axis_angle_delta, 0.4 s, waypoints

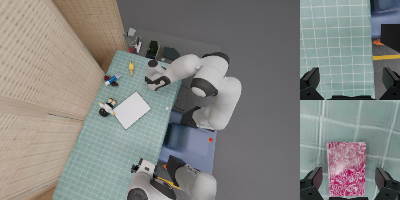R 516 -395 23, -1 1 -100, -98 -18 1, 72. L 322 247 296, -3 -1 -100, -100 2 3, 85. Camera 368 44 1076, 10 -25 -96, -93 -36 0

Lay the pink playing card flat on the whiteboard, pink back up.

right position: 0.3 0.0 -2.0; rotation: 0.17 -0.64 0.75 0.4; gripper: 7.2
